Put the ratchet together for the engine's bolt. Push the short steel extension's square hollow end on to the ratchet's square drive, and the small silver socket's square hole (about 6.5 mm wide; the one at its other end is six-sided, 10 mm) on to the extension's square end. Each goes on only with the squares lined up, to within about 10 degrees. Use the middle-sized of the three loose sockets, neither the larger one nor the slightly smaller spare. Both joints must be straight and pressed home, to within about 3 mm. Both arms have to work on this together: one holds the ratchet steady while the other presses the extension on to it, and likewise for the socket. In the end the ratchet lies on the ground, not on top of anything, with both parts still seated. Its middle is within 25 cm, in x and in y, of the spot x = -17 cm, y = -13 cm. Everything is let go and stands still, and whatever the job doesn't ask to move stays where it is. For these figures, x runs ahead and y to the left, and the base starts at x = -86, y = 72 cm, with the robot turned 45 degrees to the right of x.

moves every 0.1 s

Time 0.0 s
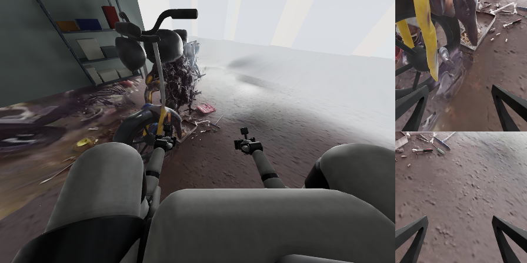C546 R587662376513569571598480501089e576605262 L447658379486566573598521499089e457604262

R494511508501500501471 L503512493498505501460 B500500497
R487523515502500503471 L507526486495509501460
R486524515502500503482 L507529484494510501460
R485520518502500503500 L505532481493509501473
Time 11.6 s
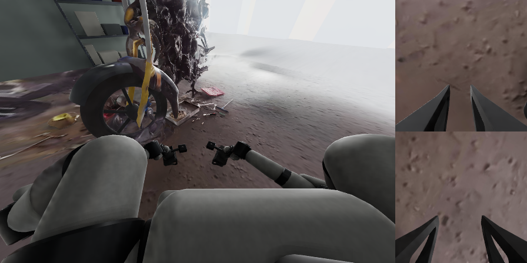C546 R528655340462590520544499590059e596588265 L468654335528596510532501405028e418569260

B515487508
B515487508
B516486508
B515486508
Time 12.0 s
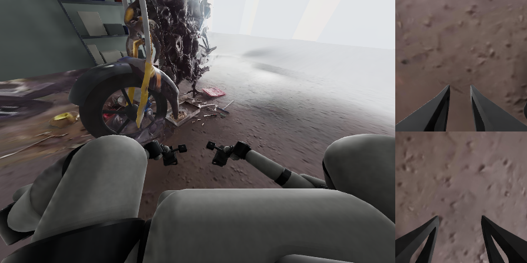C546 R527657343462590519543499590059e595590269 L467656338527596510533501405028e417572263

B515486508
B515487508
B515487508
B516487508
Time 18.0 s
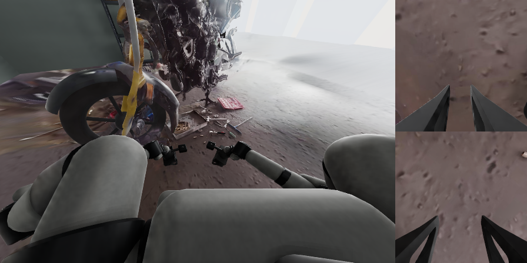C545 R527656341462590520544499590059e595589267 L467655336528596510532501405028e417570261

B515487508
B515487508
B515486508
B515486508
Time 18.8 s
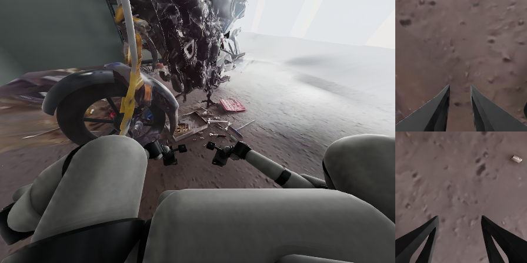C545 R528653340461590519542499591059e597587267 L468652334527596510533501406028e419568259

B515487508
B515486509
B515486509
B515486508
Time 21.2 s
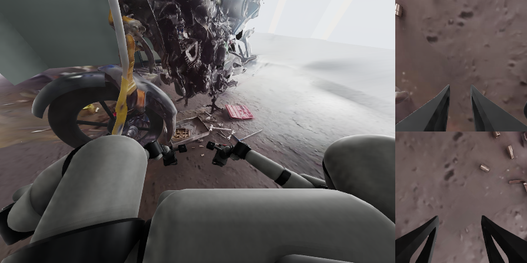C545 R532658344462590520544499590059e600591270 L472657338528596510532501405028e422573264

B515486508
B515486508
B515486508
B515487509
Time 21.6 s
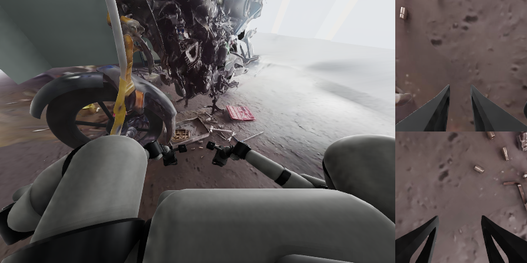C546 R528657340462590519543499590059e596591266 L468656334527596510533501406028e418572259

B515487508
B514487508
B514486508
B514486508
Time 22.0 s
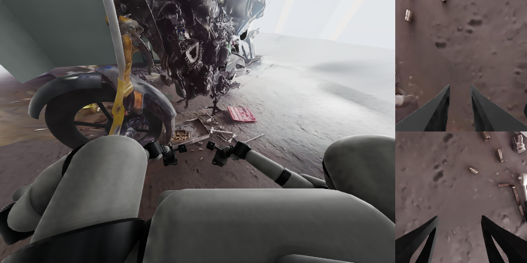C546 R528657341462590519543499590059e597590268 L468656336527596510533501406028e418572261

B515486508
B515486508
B515486508
B515486508
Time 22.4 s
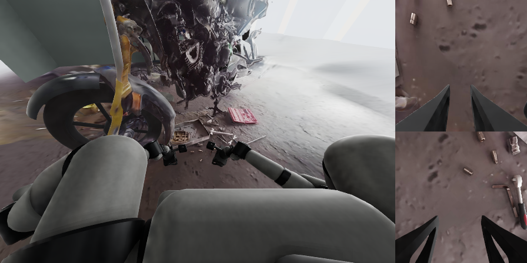C546 R527657341462590519543499590059e596591268 L467656336527596510533501406028e417572261

B515486508
B515487508
B514487508
B514487508
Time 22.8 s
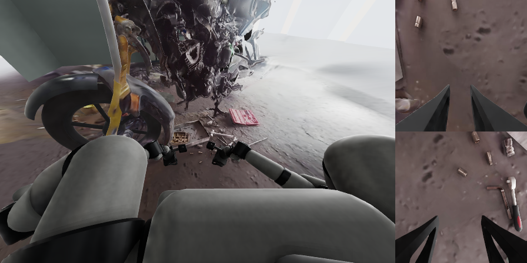C545 R527658340462590520544499590059e595592265 L467657335528596510532501405028e416573261

B514486508
B514486508
B515486508
B515486508
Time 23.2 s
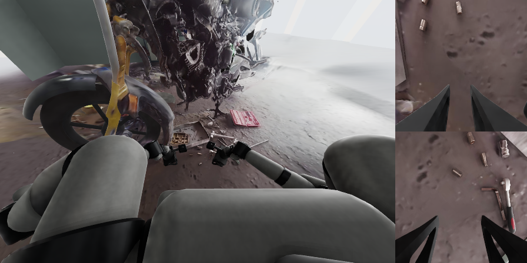C546 R530658341462590520544499590059e598592266 L470657336528596510532501405028e419573262

B515487508
B515487508
B514487508
B514486508
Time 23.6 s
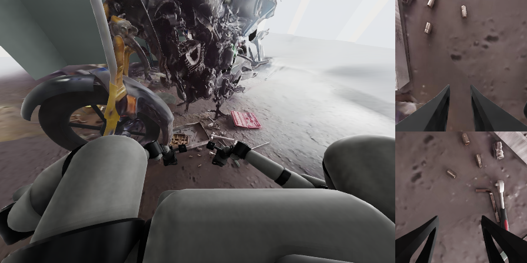C546 R528657341462590519543499590059e596590267 L468656335528596510533501405028e418571260

B514486509
B515486509
B515486508
B515486508
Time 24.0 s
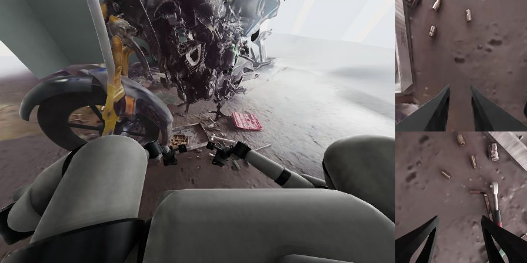C545 R526655342462590520545499589059e593588268 L466654338528596510531501405028e414570264

B515486508
B514486508
B514487508
B514487508
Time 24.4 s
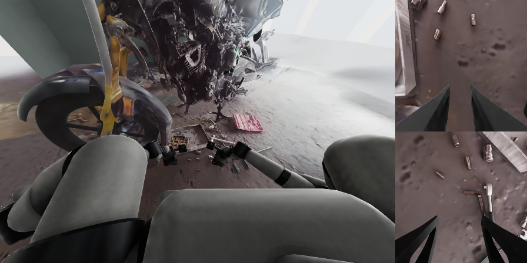C545 R524655341462590520544499590059e592588267 L464654335528596510532501405028e414570261

B514487508
B515486508
B515486508
B515486508
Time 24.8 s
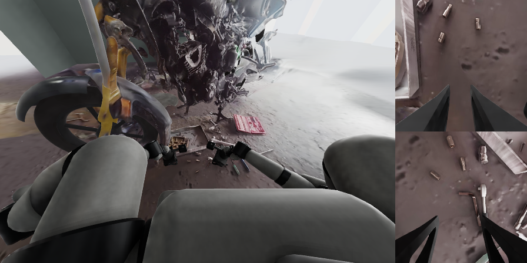C546 R525657340462590520543499590059e593590267 L465656335528596510532501405028e415571260

B515486508
B514486508
B514486508
B514486508
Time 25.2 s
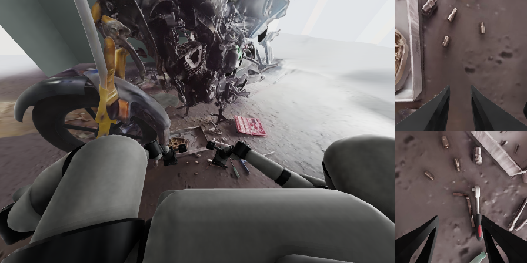C546 R527658344462590519543499590059e596592270 L468657338527596510533501406028e418573263

B514487508
B514487508
B514487508
B515487508
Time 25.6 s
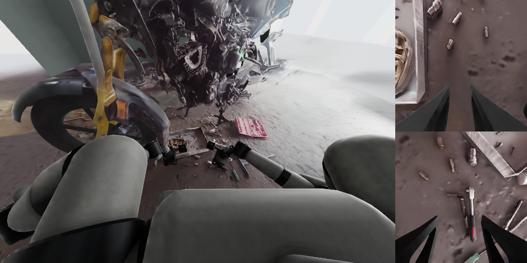C546 R528657339461590519542499591059e597591266 L468656333527596510534501406028e419572258

B515486508
B515486508
B515486508
B515487508
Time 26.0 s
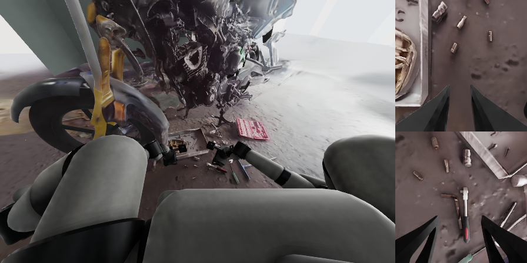C545 R527656340461590519542499591059e596589267 L467655334527596510534501406028e417571258

B511490506
B507493503
hold
hold
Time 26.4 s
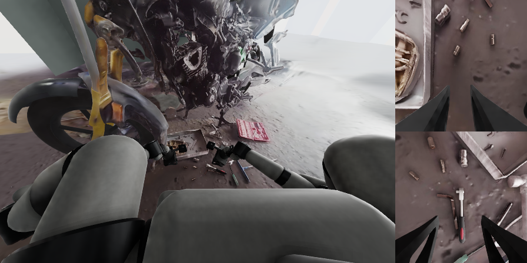C545 R529656339462590520544499590059e596589265 L469655334528596510532501405028e418571260

hold
hold
R500516500500500500460
R500530501500499500460
R500536500500499500471
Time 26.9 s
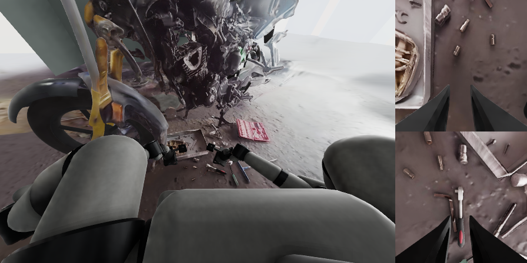C545 R529663339462590519544499590020e595590265 L468655334528596510532501405028e418571260

R499523499500499500492
R497517500
R498517502
R499518501
